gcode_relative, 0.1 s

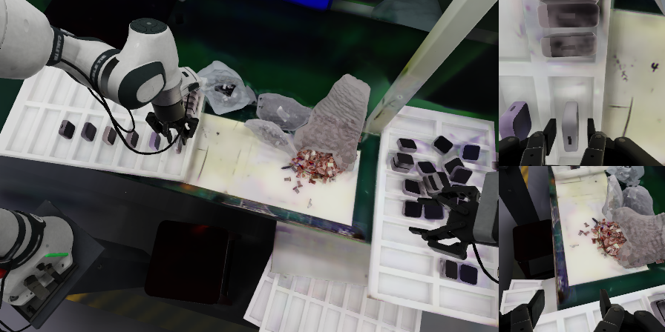R 550 -316 204, -12 63 -77, 98 18 0, 66. L 423 285 50, -22 -11 -97, 45 -89 0, 40. Camera 245 -95 853, 27 20 -94, 58 -81 0

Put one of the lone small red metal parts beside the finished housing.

T1 G91 G1 X0.0 Y0.0 Z0.0 A0.0 B0.0 C0.0 S66.5
T2 G91 G1 X3.3 Y-6.0 Z17.6 A-0.1 B-0.1 C-1.6 S39.7
